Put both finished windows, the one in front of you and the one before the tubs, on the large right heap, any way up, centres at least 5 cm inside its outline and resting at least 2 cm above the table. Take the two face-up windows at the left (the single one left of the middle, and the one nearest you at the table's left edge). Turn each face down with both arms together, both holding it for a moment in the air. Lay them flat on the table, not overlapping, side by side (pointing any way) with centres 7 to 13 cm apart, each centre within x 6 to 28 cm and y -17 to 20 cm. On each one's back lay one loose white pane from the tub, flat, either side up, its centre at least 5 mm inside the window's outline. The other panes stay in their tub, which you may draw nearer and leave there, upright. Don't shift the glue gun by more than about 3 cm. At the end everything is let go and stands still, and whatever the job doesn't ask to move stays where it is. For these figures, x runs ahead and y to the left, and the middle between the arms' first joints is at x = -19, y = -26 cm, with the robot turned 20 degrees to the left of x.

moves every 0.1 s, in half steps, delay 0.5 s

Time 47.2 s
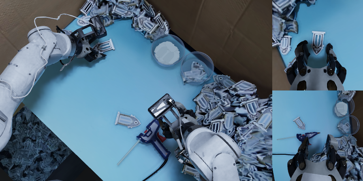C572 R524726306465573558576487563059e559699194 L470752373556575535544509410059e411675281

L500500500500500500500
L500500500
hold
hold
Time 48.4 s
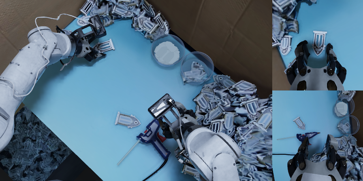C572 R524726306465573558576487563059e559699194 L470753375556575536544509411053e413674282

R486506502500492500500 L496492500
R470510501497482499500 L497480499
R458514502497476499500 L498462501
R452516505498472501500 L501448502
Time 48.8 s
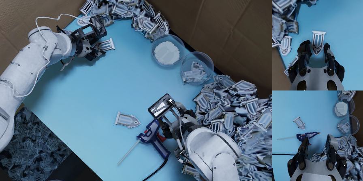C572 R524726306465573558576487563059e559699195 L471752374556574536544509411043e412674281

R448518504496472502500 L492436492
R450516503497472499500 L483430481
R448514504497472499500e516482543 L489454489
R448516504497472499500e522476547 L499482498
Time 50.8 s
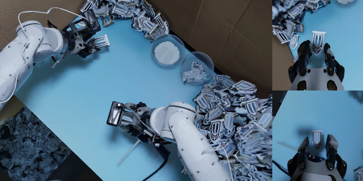C572 R490746306440576522525492596059e563687222 L467739371556575536544510411043e400675277

R503502501
hold
hold
hold
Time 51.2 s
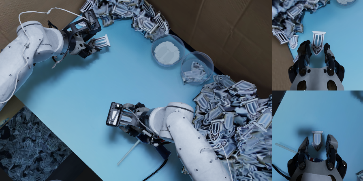C572 R489749306439576522524492597059e564686223 L468739371556575536544509411043e400675277

R503504501
R506508500
R508514499500498500500
R508516499e511486511
R506512500e512482513
R507510501
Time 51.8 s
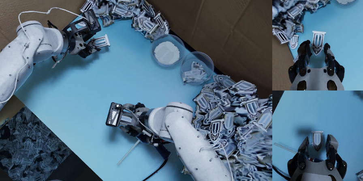C572 R489749306439576522524492597059e565684224 L468739371556575536544509411043e400674277

R503512501
R500512500
R496510500
R496510500e505488511
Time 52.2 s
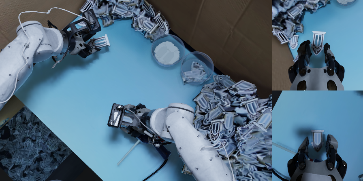C572 R490752306439576521523492597059e565683225 L468739371556575536544509411043e400674277

R497510497e505486511
R502508499
R504512500
R500500500
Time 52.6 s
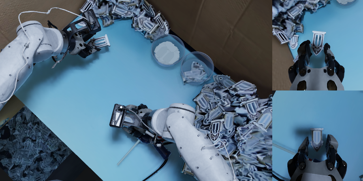C572 R491754306439576521523492597059e566682226 L468739371556575536544509411043e400674277

R500500500500500500500
hold
hold
hold
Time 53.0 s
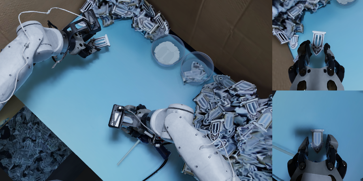C572 R490754306438575521523492597059e566681227 L468739371556575536544509411043e400674277

hold
R499502498500500500460
R499502498500500500460
R501502497500500500460
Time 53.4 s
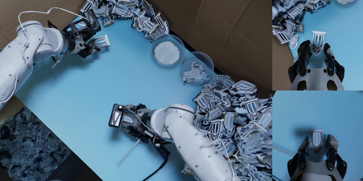C572 R490754307438575522523492597059e566681227 L468739371556575536544509411043e400674277

R501502497500500500460
R499502498500500500460
R502480499500502500490
R504458498500504500490
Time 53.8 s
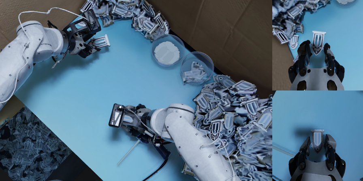C572 R490754307438575522523491597048e566681227 L468739371556575536544509411043e400674277

R512446504503520501490
R521448504505534502490
R524462495503538503490
R522472491503538503490
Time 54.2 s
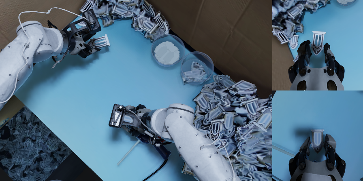C572 R490754306438576522523492597048e567681227 L468739371556575536544509411043e400674277

R520474492503536503490
R521476493503536503490
R524474495503538503490
R523476493503538503490
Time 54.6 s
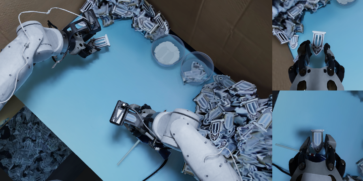C572 R495745307445576535544490589048e573682220 L468739371556575536544509411043e400674277

R523476493503538503490
R524476495503536503490
R524476495503536503490
R524476495503538501490
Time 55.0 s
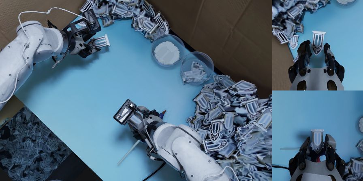C572 R501741306457574551567489573048e576685211 L468739371556575536544509411043e400674277

R523476493503538501490
R519474494505536502490
R519474494505536502490
R519476494503538503490
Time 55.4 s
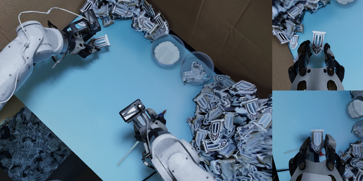C572 R506737305470573561583488554048e576687206 L468739371556575536544509411043e400674277

R519476494503536503490
R519476494503536503490
R522476495503536503490e458526492
R520474496505536502490e447532487
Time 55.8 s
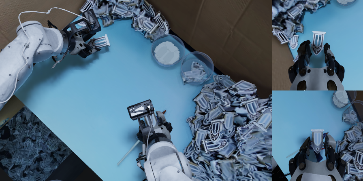C572 R513733304492572569596487524048e574690203 L468739371556575536544509411043e400674277

R524478490504540505490
R527478491504538505490
R532474493503538503490e452520494
R536472494503538503490e393544460
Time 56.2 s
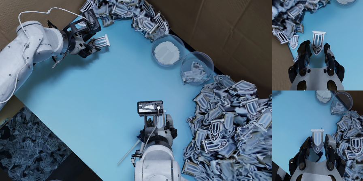C572 R520729303512570571599486497048e569693203 L468739371556575536544509411043e400674277

R539480488502538506490
R544490480500540506490
R554486480502540504490e375512465
R560482477502540506490e392500480
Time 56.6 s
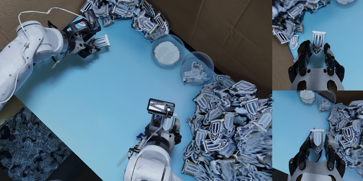C572 R526725301529568567595488472048e561697202 L468739371556575536544509411043e400674277

R537492485500526506490
R540490488500516504490
R559486486501516502490e465496493
R574478485504518498490e456494492
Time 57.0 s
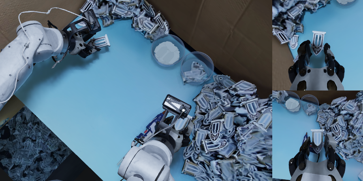C572 R538719299548566558582489444048e538703194 L468739371556575536544509411043e400674277

R540492488502512504490
R543492489501506502490
R559488486e484498492
R577484481e480496489
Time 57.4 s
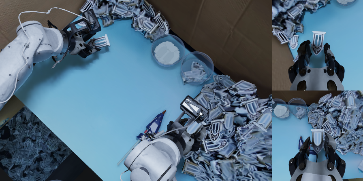C572 R546717296554567550574490433048e527703192 L468739371556575536544509411043e400674277

R550494484502506504490
R551492488
R560488488
R574484485e502500499
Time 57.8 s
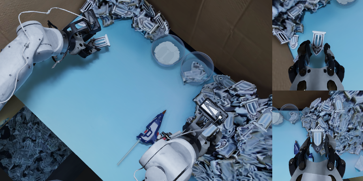C572 R559715293558567547570490429048e523702190 L468739371556575536544509411043e400674277

R556486488e490498502
R537504489
R532514493
R533516491
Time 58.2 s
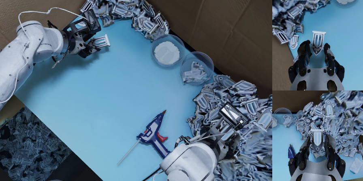C572 R568714290557568546569491428048e521702189 L468739371556575536544509411043e400674277

R527514493
R522512495e496500495
R516508496e492498497
R512508497
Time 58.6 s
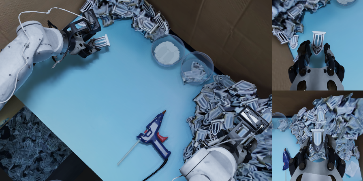C572 R578714288557567546568492427048e522703189 L468739371556575536544509411043e400674277

R512506497
R514506497
R516506498
R511504500
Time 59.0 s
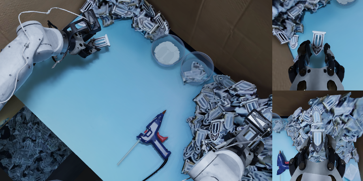C572 R583717287558567546568491427048e524703187 L468739371556575536544509411043e400674277

R506500500
hold
hold
hold
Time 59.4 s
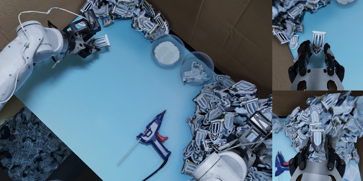C572 R585718286558568546568492427048e524703187 L468739371556575536544509411043e400674277

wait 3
R501496502502500499517 L502492490493496494490
R500496500502500499517 L506482482487494488490
R498476501500498500514 L507476475482490483490
R494458502501498502500 L507472471481490480490
R472458516510494513500 L508472466481490480490
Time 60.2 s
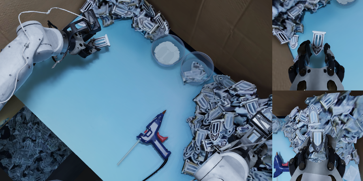C572 R586719286558568546568492427048e524703187 L468739371556575536544509411043e399675277

R446476527516488528500 L506474467481488480490
R438492528517486532500 L508474466481488480490
R441496524517488532500 L508476466479488481490
R438502523516488533500 L510478466479490481490
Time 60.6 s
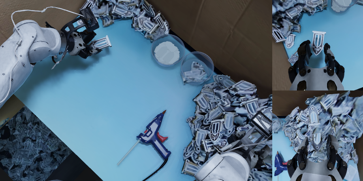C572 R586715286557568546569492428063e524703188 L470734366563571530549493413043e397676275

R438502523516488533500 L509478464481490480490
R438502523516486533500e508502488 L509480464481488480490
R440502523516486533500e519506483 L508482462479488481490
R445504523515488531500 L510484461479490481490
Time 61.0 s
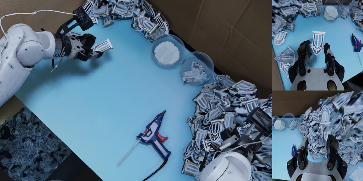C572 R575711291540571558574512434063e522702190 L471728361570566526554475420043e394677271

R441506524516488533500 L510484461479490481490
R438506523516486533500e508502484 L509486459478490479490
R438506523516488533500e520506481 L513486458480490478490
R441508520514486529500 L513490458479488481490e501524454
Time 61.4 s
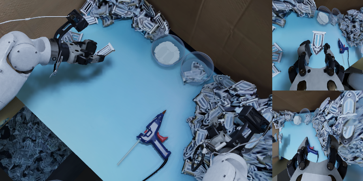C572 R559711297512570571574541447063e520702189 L474723353579557523555453431043e391680265

R436508522513486531500 L515488457478488479490e502524454
R438506523514488533500 L514488455479490476490
R436504524514486533500e508502494 L512490456480490478490
R438506523514486533500e518504492 L512492456479488481490
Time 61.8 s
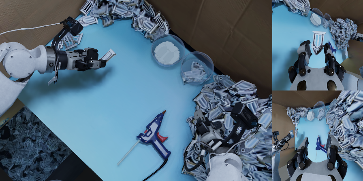C572 R547710303489560579566564461063e520702188 L476719346585548521551435443043e389683259

R440510523513486531500 L513490458478488479490
R437506526516486533500 L515490457478488479490
R438502528516488533500 L513492458478488479490
R437502526514488533500e511502511 L512490456480490478490
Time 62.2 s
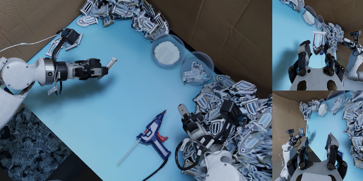C572 R533709308468545583552582476063e519702187 L479716337590537522543420458043e389687250

R437502526514486533500e522504512 L512490456480490478490
R435508525513484527500 L511490459481488480490
R437504526513488525500 L509494464482490483490
R448500521508492520500 L508494473486494486490
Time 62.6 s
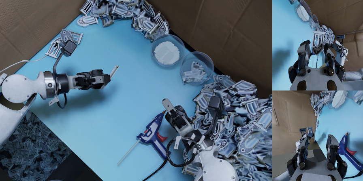C572 R520710313450526583533594491063e520702188 L481714329593527525533409475043e389690240

R457500518505494511500e517502510 L507496480489494489490
R465498514502498506500e523504503 L505496485492494492490e515506472
R469502508 L503498486493496494490
R473502509501498502500 L502496488493498494490
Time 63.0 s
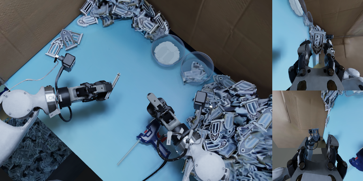C572 R507709317439505579513599504063e521702191 L483712321594517529521403490043e391692231

R478500509 L502498490496498495490
R482498508e516502502 L501498493497498497490
R485498506501498502500e522504500 L501498493
R486504503 L500498496497498497490
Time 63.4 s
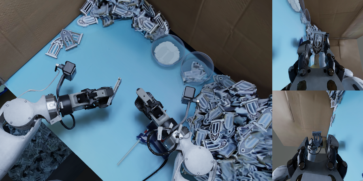C572 R501709320438500578507600506063e522702194 L485711318594513531516401496043e392693226

R486502503 L500500496496498495490
R484498504501500502500 L502500495
R487498505 L500500496
R493500503e513502501
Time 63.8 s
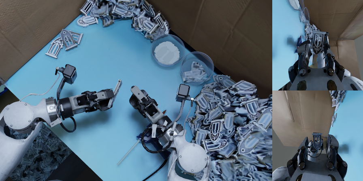C572 R498709322437498578506600507063e523702194 L485711316594512532513401499043e393693223

R496498502e515502500
R497502499
hold
hold
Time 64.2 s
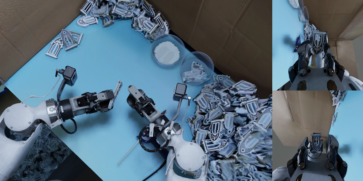C572 R496709322437498578505600507063e524702195 L485711316594511532511401501043e394693222

hold
R489498505
R479496507
R477496507
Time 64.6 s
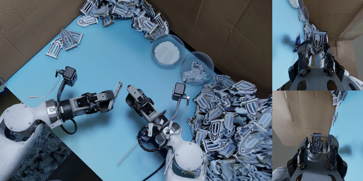C572 R495709322437498578505600507063e525702195 L485711315594511532511401501043e394693222

R481496506
R485498506e512502504
R484498504e514502503
R484502504
R486500503
R492500501
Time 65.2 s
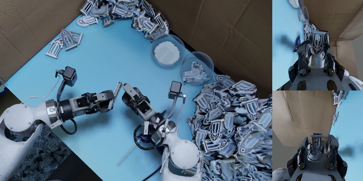C572 R492708324437498578505600507063e525702196 L485711315594511532511401501043e394693222

R496500500
hold
hold
R498500501500500500460
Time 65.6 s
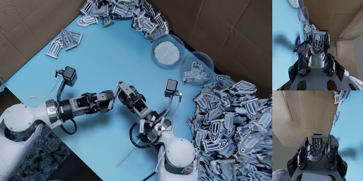C572 R489708325437498578505600507063e526702196 L485711315594511532511401501043e394693222

R498500501500500500460
R500500500500500500460
R500500500500500500460
R500500500500500500460
R500500500500500500460
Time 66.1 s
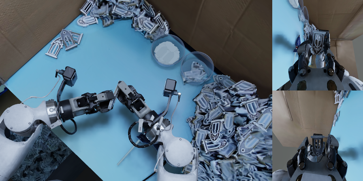C572 R489708325437498578505600507051e525702196 L485711315594511532511401501043e394693222

hold
hold
hold
hold
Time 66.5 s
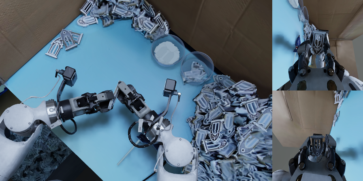C572 R489708325437498578505600507048e525702196 L485711315594511532511401501043e394693222

L500500500499498498518
L498500501499498498518
L483500507500500500515
L469500513
Re515502500 L449506528503500507500
Re517502499 L439510536505500511500
L459504526505498507500
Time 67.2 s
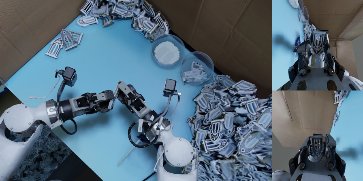C572 R489708325437498578505600507048e526702196 L485711315594510533510401501057e393693222

R503510503498498490490 L469512526509498516500
R509518505493498479490 L466522533513500527500
R515524509492496471490 L459520543516500533500
R515526509493496466490 L459522543516500533500
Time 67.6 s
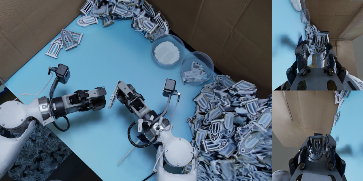C572 R489708325437498578505600507048e527702196 L478711319594513532513401500059e391692223

R515528511491496463490 L461522542516500533500
R513526510491496463490 L463522541516500533500
R513526512492496464490 L465522540515500531500
R515528509492496464490 L463522541515500531500e491490525
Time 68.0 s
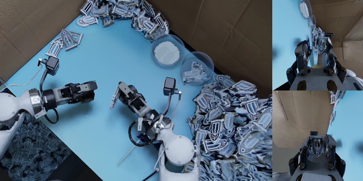C572 R489711325436507577515599503048e529702197 L471715325591524534527404493059e387689228

R515528509489496463490 L462524539516500533500
R515528509489494463490 L464522539515500531500
R513526512492494464490 L464522539515500531500
R515532511492496464490 L463524541516500533500
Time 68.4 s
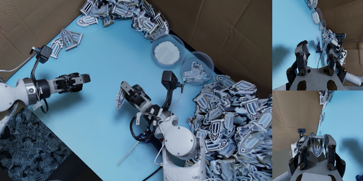C572 R492718328439529574540592497048e535702201 L462720333583541538549415483059e382686234

R515532509491496463490 L463524541516500533500
R515532509491494463490 L464522539515500531500
R515532511491494463490 L464524539513502531500
R517534510489496463490 L462524539513502531500
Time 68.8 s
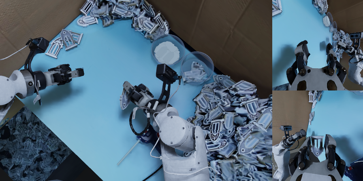C572 R495725329447550569562578491048e540700207 L455725341572554543568431475059e380684239

R515532511489496463490 L463522541515500531500
R513530512491494463490 L462524539516500533500
R515530511491494463490 L464524539516500533500
R515530511489496463490 L464524539515500531500e510502520
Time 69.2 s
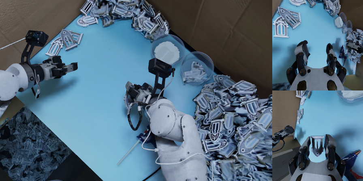C572 R499733332463569562583555488048e543696215 L446730350556566550583455467059e378681245

R515532511489496463490 L462526539513500531500
R515530511493496466490 L468528537511500528500
R511522506495496478490 L482518525509500516500
R511524506497498486490 L487520516504500509500
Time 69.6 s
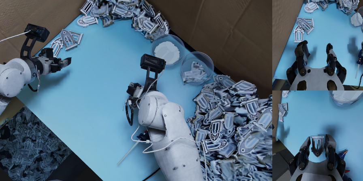C572 R502739333479580556593533487048e543692223 L439734357541571557590476464059e378680249

R514528507498500490490 L486524514504500509500
R511528506499498492490 L486524514503500507500
R510522504499498492490 L491520510502502506500
R510518502499500492490 L493516509502502506500
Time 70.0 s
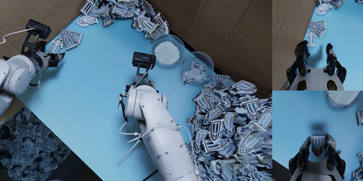C572 R505745335497586550599510488048e540687231 L431739365526572564593499463059e380679253

R508514503 L494514507
R508514503500498496490 L496512506502500504500
R510512504 L496510506
R508512503500500496490 L498510505501500502500
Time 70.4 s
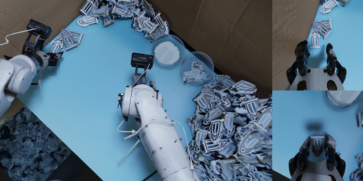C572 R506750336502587549599504488048e538685233 L428743368522572566593506463059e382680255

R508512503 L496510506502500504500
R508510503498500496490 L499508503
R508506503 L501504502
R505502502
